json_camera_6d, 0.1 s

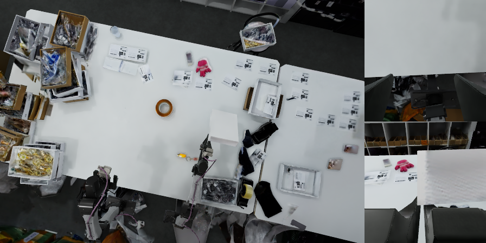R 175 95 1256, 24 -96 -12, 97 24 -2, 4. L -449 346 1180, 14 -41 90, 97 25 -3, 87. Camera 1503, 0 -5 -100
{"right": {"position": [0.175, 0.095, 1.256], "rotation": [-0.045, 0.114, -0.992, 0.970, 0.242, -0.016], "gripper": 0.004}, "left": {"position": [-0.449, 0.346, 1.180], "rotation": [0.212, -0.875, -0.436, 0.968, 0.250, -0.031], "gripper": 0.087}}

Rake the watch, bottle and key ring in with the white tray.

{"right": {"position": [0.196, 0.076, 1.268], "rotation": [-0.053, 0.121, -0.991, 0.971, 0.237, -0.023], "gripper": 0.000}, "left": {"position": [-0.449, 0.346, 1.180], "rotation": [0.212, -0.874, -0.437, 0.968, 0.250, -0.031], "gripper": 0.087}}
